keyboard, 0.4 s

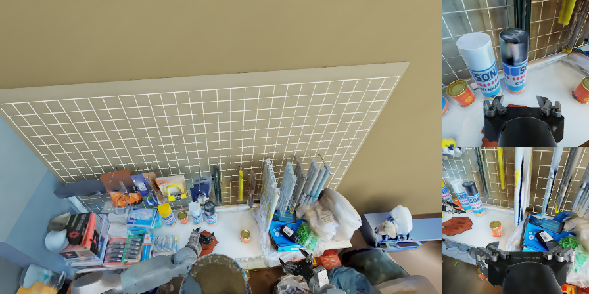R 275 1085 384, -29 56 77, 93 -1 36, 104. L -115 1190 546, 22 64 73, 94 5 -33, 76. Camera 1283, -2 71 70, 100 3 0

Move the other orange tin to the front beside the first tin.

L> a56 r3 w18 q7 l1
